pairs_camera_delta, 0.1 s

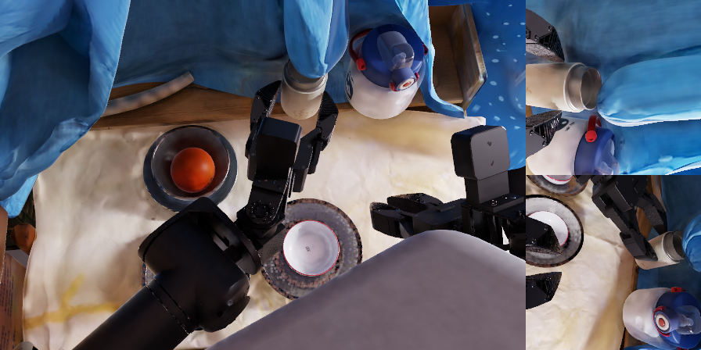R 165 41 764, -36 -18 92, 91 -27 31, 22. L 57 -125 832, 25 -79 56, 96 25 -9, 62. Camera 887, 0 -34 -94

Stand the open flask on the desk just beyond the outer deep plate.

R: position x=+0 y=+0 z=+0 grip=+1 | L: position x=-7 y=+35 z=-11 rotation rx=-0.1 ry=+0.0 rz=+0.3 grip=-11
